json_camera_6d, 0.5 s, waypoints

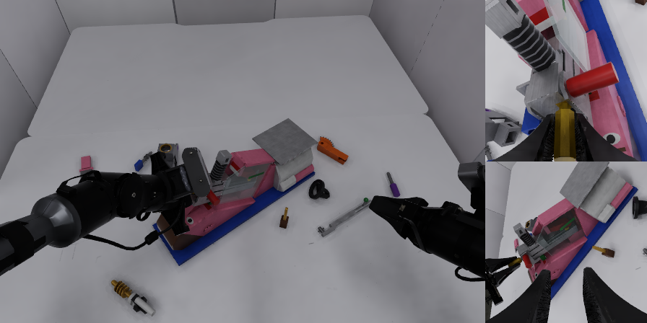R 208 68 491, -52 -25 82, 70 43 57, 24. L -102 59 642, 30 8 95, 33 93 -18, 14. Camera 688, 0 -64 -77
{"right": {"position": [0.208, 0.068, 0.491], "rotation": [0.500, -0.865, 0.049, 0.696, 0.434, 0.572], "gripper": 0.024}, "left": {"position": [-0.102, 0.059, 0.642], "rotation": [0.895, -0.364, -0.256, 0.326, 0.928, -0.180], "gripper": 0.014}}

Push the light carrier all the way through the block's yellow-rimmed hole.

{"right": {"position": [0.208, 0.068, 0.492], "rotation": [0.501, -0.864, 0.051, 0.695, 0.436, 0.572], "gripper": 0.025}, "left": {"position": [-0.103, 0.060, 0.642], "rotation": [0.894, -0.370, -0.254, 0.329, 0.925, -0.190], "gripper": 0.027}}
